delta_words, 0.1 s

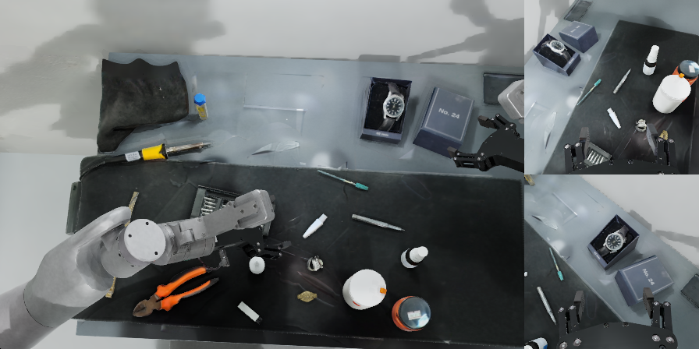R 348 1003 331, -50 70 50, 71 0 70, 71. L 18 997 187, 75 61 26, 33 0 -95, 71. Camera 1208, 0 97 26, 100 0 0

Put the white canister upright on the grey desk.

R right 15 up 1 near 7 tipnear 2 ccw 3 tipright 2 L right 24 down 1 near 24 tipnear 1 cw 6 tipleft 2
